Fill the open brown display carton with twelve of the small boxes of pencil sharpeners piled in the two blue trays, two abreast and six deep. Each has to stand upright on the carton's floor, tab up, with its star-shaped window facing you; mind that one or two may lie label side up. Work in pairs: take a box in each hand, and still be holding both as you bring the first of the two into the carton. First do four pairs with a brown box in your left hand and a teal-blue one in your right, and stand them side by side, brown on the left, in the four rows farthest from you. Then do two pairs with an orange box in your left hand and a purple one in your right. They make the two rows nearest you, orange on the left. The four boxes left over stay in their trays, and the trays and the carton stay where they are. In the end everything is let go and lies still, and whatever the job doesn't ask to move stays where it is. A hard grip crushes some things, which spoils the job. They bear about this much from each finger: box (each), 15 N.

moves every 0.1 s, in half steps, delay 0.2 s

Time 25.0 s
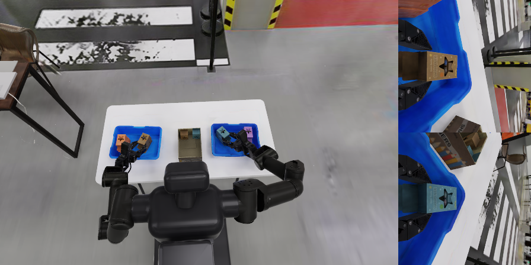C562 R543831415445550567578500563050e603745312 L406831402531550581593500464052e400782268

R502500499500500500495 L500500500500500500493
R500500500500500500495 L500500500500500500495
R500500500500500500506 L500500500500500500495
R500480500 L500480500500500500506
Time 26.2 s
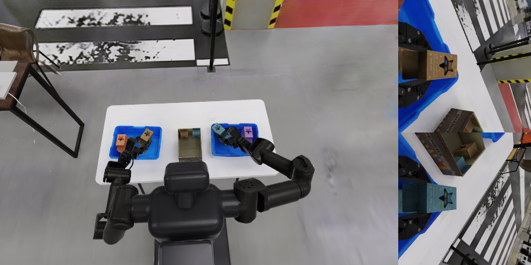C562 R532813413452556568569476569050e607734312 L414817403530552580588518456050e395780267

R453452499511488481500 L507498501505510515500
R467468501512488478500 L506496499506510517500
R479482499512486471500 L506498499505512522500
R474482497511484470500e489508519 L509494500505514524500
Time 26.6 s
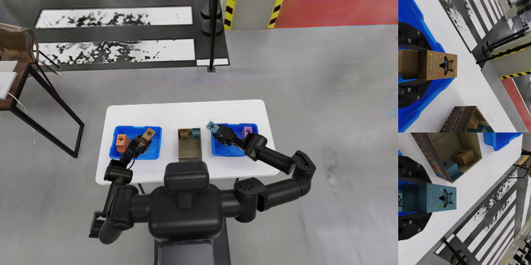C562 R526806413457559568558460571050e607732314 L415816403529552580581531450050e391778268

R474484497509482469500e486510521 L510492502507516523500
R471484497509482469500 L509492500506516526500
R475486499509482469500 L509494500506514526500
R472486498509482469500 L512492501505514524500
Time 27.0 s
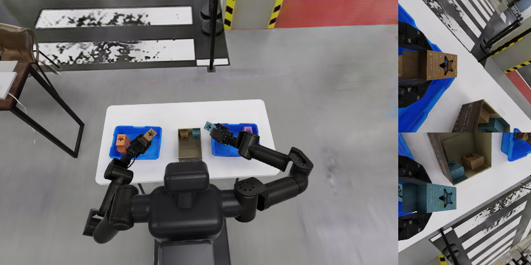C562 R522804413464564568537443573050e604733319 L416815403527555579568547444050e386774269

R474488497509482469500 L512494501505516524500
R470490495507480470500 L510492502505516524500
R475492495506480468500 L509494500505516524500
R475492495504480469500 L512492501505516524500
